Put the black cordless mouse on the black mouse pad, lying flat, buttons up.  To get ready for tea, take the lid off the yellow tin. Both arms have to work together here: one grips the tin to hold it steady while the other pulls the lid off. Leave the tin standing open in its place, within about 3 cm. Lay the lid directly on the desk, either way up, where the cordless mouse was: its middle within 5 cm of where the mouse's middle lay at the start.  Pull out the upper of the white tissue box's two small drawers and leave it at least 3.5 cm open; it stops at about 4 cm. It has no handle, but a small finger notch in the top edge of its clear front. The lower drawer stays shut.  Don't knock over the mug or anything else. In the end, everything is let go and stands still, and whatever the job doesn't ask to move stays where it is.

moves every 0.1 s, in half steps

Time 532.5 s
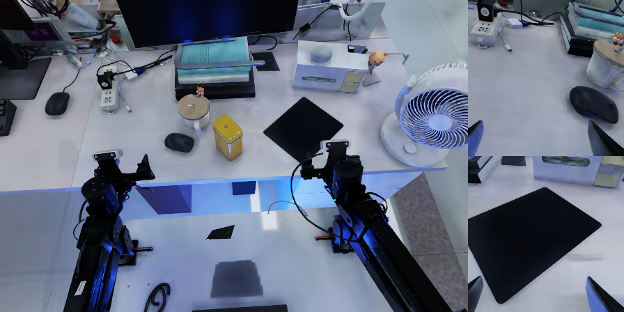C562 R564690355494543590600500507088 L424685350506532595598479501088

R504498507500502500485 L503500503499506501500
R508498515500502500485 L505502506500512503500
R515490532503504500478 L515498513501524507500
R519484545506506500485 L522494518504534510500
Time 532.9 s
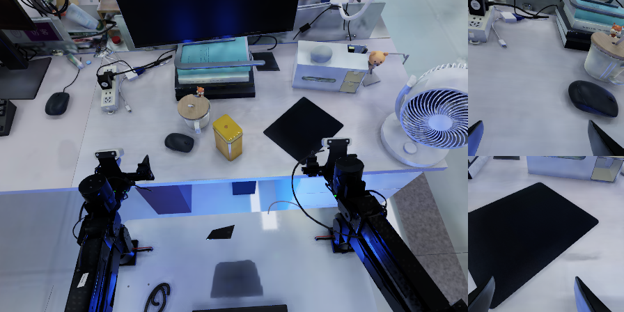C562 R566692358496547588600500504065 L425687351513536593598480494088

R523476555508506500478 L526492520502542511500
R524468562513506499485 L529486523505546514500
R525468563513508499477 L530486524508548515500
R527470562513508499484 L527490524508548515500
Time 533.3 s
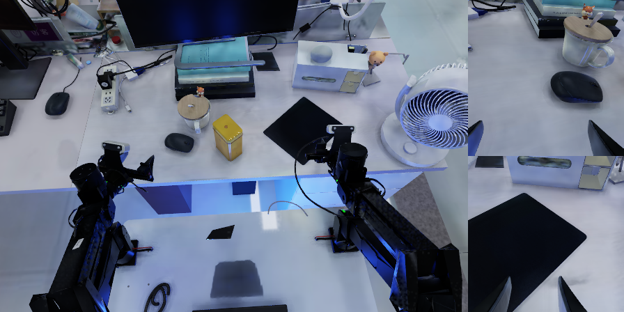C562 R571691368502546589600500498036 L429688355534539586594485470088

R527472562511508501477 L526490522505546514500
R525474561510508499485 L527490521505546514500
R527474559510508499481 L527496518504546513500
R530476559509508498488 L528502515501548513500
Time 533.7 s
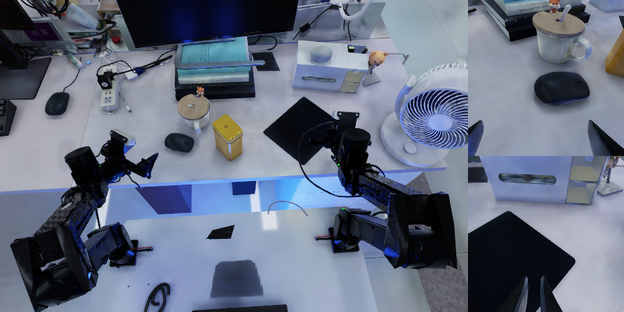C562 R576689379507543590600500492008 L433687360553542574583492445088

R530478559507508499488 L526502514501548513500
R528480558507508499495 L528502513499546511500
R529480555507508499500 L528504510499546511495
R529482555507508499500 L528502510500546508495
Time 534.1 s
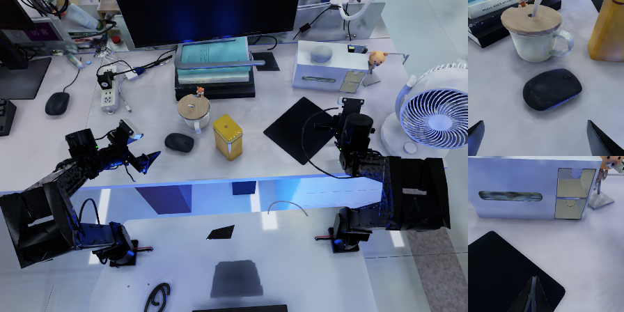C562 R581687389512542590599500487000 L436688364566548557566497425085

R530482557507508499500 L529500508500548508500
R530482557504510499500 L529500508498548507500
R533482557504510499500 L529500506497546508500
R533484554504512499500 L528498504497546508500
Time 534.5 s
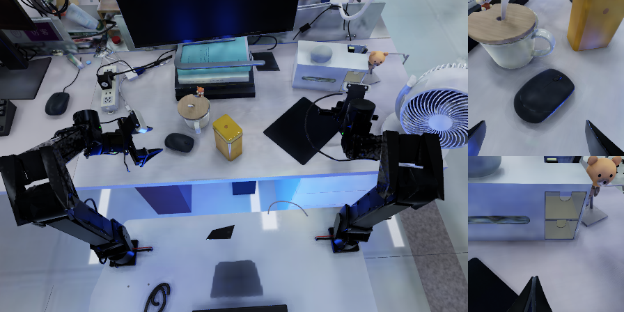C562 R586685399516540590599500483000 L439688367575553539546500411083

R533490551503512500500 L528498504497546508500
R533486554504512499500 L524502505495544510500
R533488551503512500500 L524502503494542508500
R529490544503510500500 L520502501495538507500
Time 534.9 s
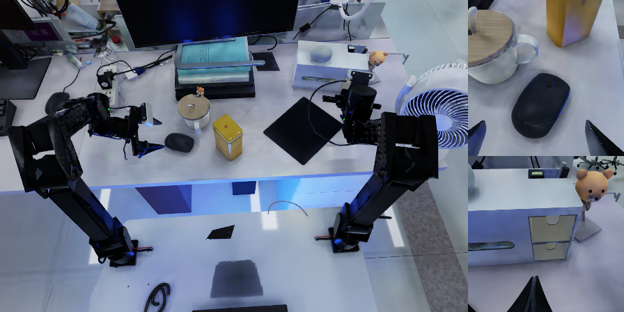C562 R592683410522539590597500476000 L443688371579559515518501402083

R524492532503508500500 L516500496496530504500
R520494525501506499500 L513498496496524504500
R517492522501506499500 L513498496494520503500
R516492521 L512498495494518503500
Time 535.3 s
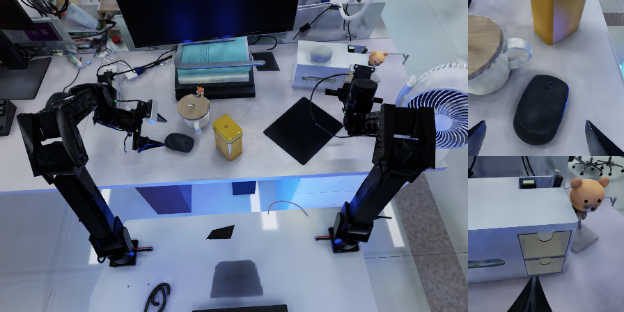C562 R595683415525538589596500473000 L445689373578563503503501400083

R513494518503506500500 L510498493496514501500
R513494515 L509496495496512501500
R509494510 L507496493496510501500
R511492512 L507496493494510500500
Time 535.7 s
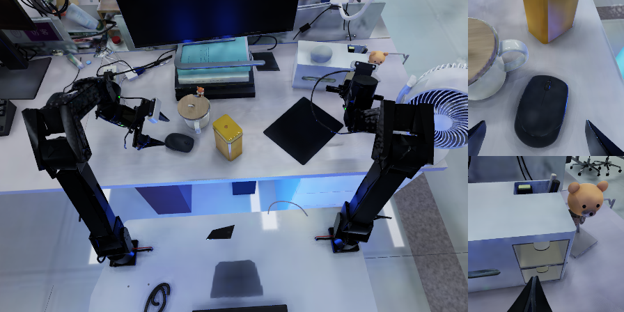C562 R596683417526538589596500472000 L446689374577564498496501400083

R512494513500504500500 L507496493494510500500
R512494513 L509496495494510500500
R508494506 L506496492496506498500
R507496502 L505496490
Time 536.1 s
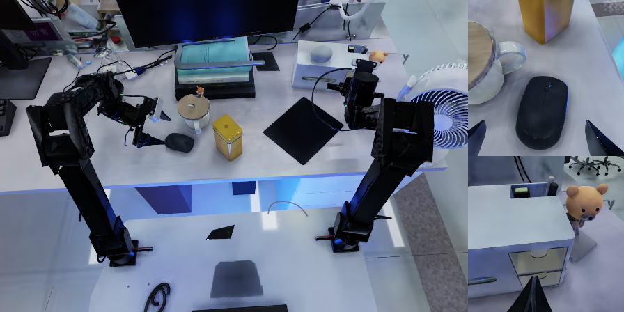C562 R597682419527538588596500471000 L447689374576565494492500400083

R504496502 L505496490
R504494502 L505496490
R504494502 L505496490
R504494502 L503496492
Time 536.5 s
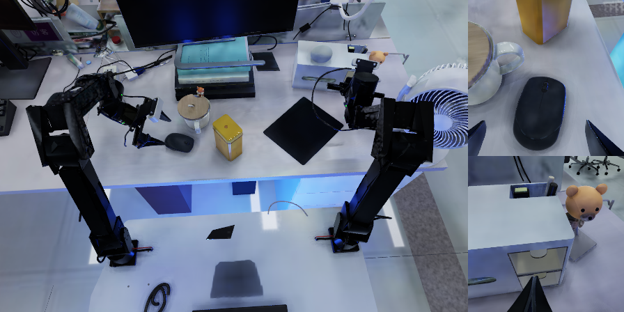C562 R597682419527538588596500471000 L447689374576565493492499400083

R504496502 L502498496
R503496500 L501496499
L503496500
L503498500
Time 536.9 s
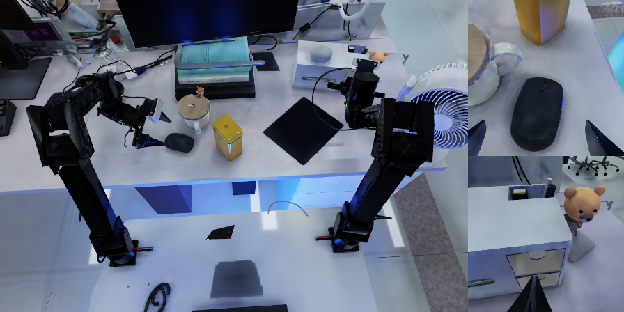C562 R597682419528538588595500470000 L447689373576564492491498400083

hold
hold
hold
R504500510 L506508500
R506502519 L511518501
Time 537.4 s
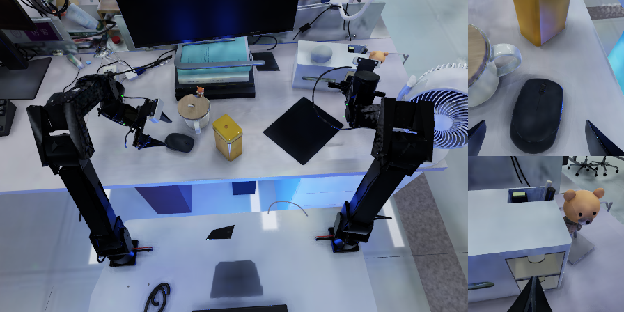C562 R598681420528537589595500470000 L448689373577564492491499400083

R507506523501500499500 L521534502
R506510522 L524544503
R504504516 L518536502
R504500513 L514528503
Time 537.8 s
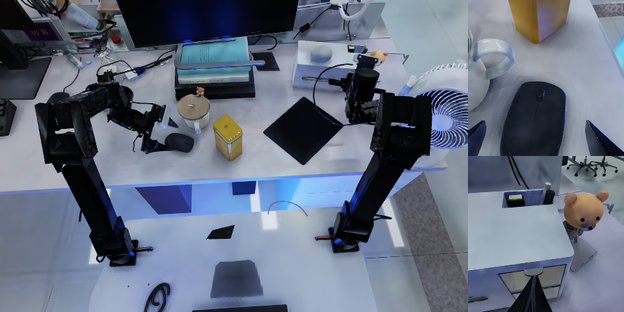C562 R599682424528537588595500469000 L451696372576564492491499400083

R502502511 L513526505
R501504510 L514528503499500501500
R498502507 L508520503
R500502508 L504516502
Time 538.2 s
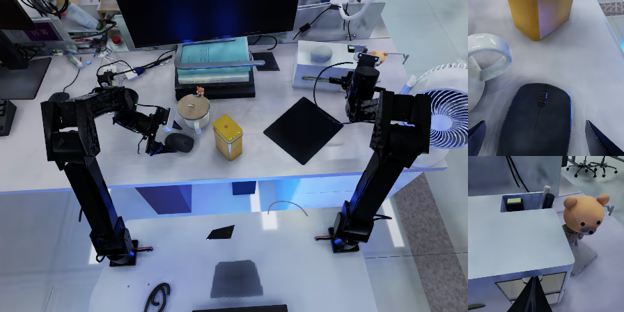C562 R600682425529537588595500469000 L453699373576564492490499400083

R500502508 L503518500
R500504508 L503520500
R500506506 L504518502
R498510504 L503516503
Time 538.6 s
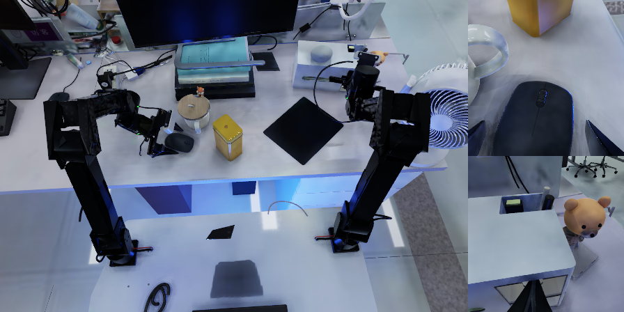C562 R600682426529537589595500469000 L454702373576564492490499400083

R499512501 L501510501
R497514500 L500506500
R499514499 L500504500500500500464
R499512499 L499504501500500500464
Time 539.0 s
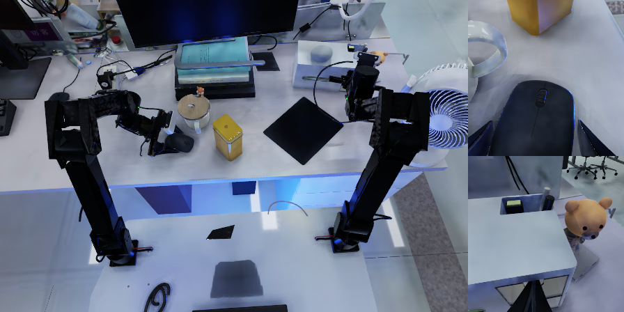C562 R600683427529535589595500469000 L454703372576564492490499400067

R497512497 L500504503500500500478
R497512497 L500504503500500500484
R497512497 L499504501500500500484
R499512499 L499504501500500503484
